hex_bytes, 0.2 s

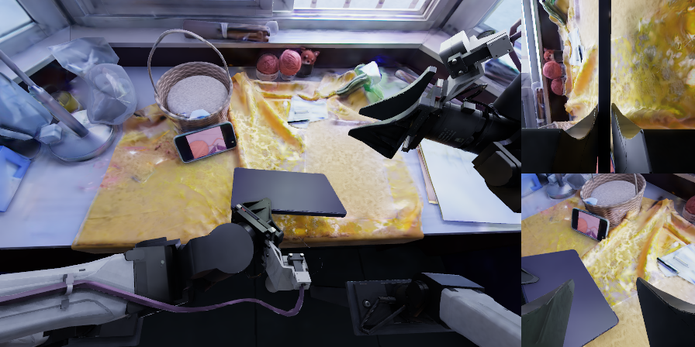R 190 302 260, -86 13 50, 52 15 84, 66. L 23 432 141, 70 44 56, -10 84 -53, 10. Camera 549, 2 89 45, 100 -2 0

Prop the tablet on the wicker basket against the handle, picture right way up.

8367E78468958777243FB74270A73B763838749FFF
